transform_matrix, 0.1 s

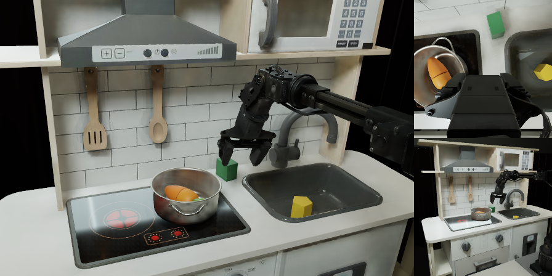R 365 13 152, 32 6 -94, -14 -98 -11, 48. Camera -171 353 449, 82 -42 -39, -44 -90 4
matrix: 0.936 -0.140 0.324 0.365 -0.168 -0.984 0.059 0.013 0.311 -0.110 -0.944 0.152; gripper: 0.048

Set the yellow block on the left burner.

matrix: 0.892 -0.309 0.329 0.357 -0.318 -0.948 -0.028 -0.025 0.321 -0.079 -0.944 0.149; gripper: 0.050
